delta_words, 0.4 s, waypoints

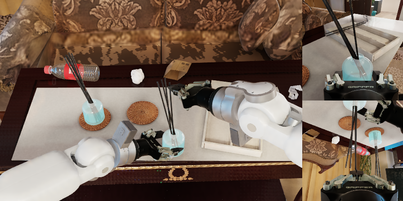R 38 628 646, -58 42 70, -78 -1 -63, 2. L 54 850 635, 71 49 50, 58 0 -82, 68. Camera 886, -2 72 69, 100 2 0

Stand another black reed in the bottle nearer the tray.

R right 1 down 8 near 1 tipnear 1 close 2 L left 1 down 3 near 1 tipaway 0 close 10
